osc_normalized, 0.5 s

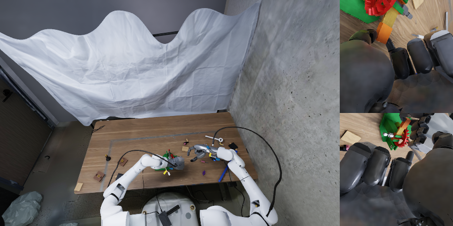R 420 -187 233, -35 54 -77, -94 -23 27, 43, tips -73 -139 221, -72 -193 222, -31 -144 124, -10 -148 121, 4 -150 111. L 432 -94 94, 50 4 -87, 14 -99 4, 18, tips -48 147 223, -47 175 224, -23 143 133, -4 147 129, 11 154 117. Camera -90 -40 1311, 67 -1 -75, -6 -100 -3

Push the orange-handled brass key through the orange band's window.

[0.000, 0.000, 0.000, 0.000, 0.000, 0.000, 0.05, 0.000, 0.000, 0.000, 0.000, 0.000, 0.000, 0.000, 0.000, 0.000, 0.000, 0.000, 0.000, 0.000, 0.000, 0.000, -0.001, -0.014, 0.012, 0.000, 0.000, 0.000, 1.00, 0.000, 0.000, 0.000, 0.000, 0.000, 0.000, 0.000, 0.000, 0.000, 0.000, 0.000, 0.000, 0.000, 0.000, 0.000]
